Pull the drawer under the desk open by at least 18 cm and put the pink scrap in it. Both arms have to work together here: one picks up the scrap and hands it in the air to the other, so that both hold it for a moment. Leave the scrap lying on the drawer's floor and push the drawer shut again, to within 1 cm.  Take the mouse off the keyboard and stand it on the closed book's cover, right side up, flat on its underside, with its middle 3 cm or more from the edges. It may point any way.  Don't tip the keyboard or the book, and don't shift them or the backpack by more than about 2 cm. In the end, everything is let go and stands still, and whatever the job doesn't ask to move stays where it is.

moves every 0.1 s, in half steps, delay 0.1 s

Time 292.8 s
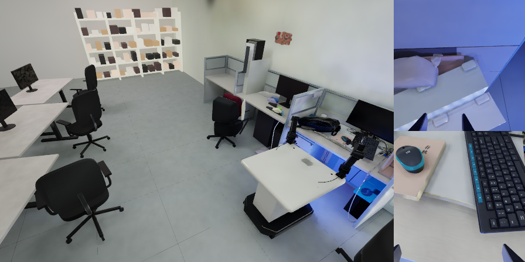C533 R922800647566552555564500423087 L839892777570563534544499410032

hold
hold
hold
hold
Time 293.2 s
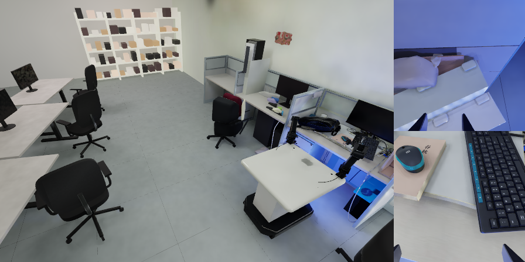C533 R922800647566552555564500423087 L839892777570563534544499410032

hold
hold
hold
hold
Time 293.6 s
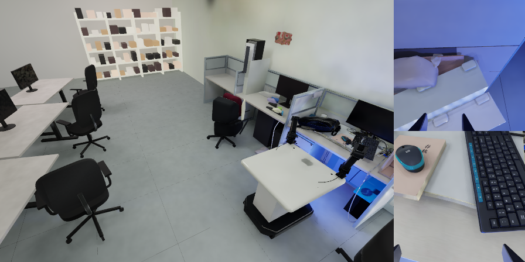C533 R922800647566552555564500423087 L839892777570563534544499410032

hold
hold
hold
